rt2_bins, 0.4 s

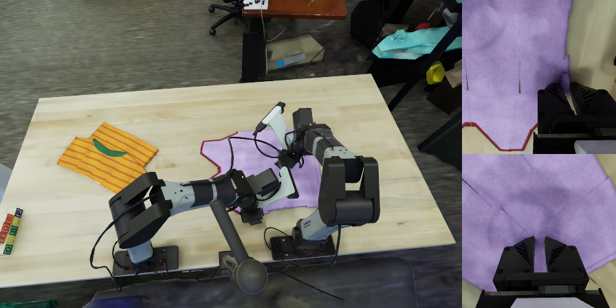R 300 -241 14, 22 15 -96, 71 -70 5, 16. L 117 -110 18, 0 -24 -97, -100 -9 2, 11. Camera -112 -20 851, 48 -3 -87, -8 -100 -1

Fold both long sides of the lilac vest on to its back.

0 128 128 128 129 127 128 213 128 128 128 128 128 128 255
